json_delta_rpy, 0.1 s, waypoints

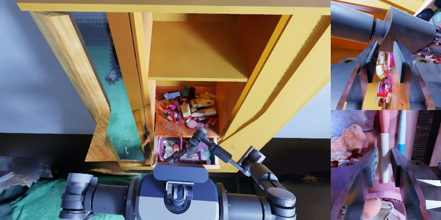R 424 -104 -113, 18 -1 -98, -98 -5 -18, 19. L 368 -59 70, 70 -71 -10, -17 -3 -98, 23. Camera -128 37 1254, 56 3 -83, 7 -100 1

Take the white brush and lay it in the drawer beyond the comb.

{"right": {"position": {"x": -0.7, "y": 1.3, "z": 1.3}, "rotation": {"roll": 0.0, "pitch": 0.2, "yaw": 0.2}}, "left": {"position": {"x": -0.8, "y": -0.7, "z": -0.7}, "rotation": {"roll": -0.2, "pitch": 0.1, "yaw": -0.1}, "grip": 0.32}}
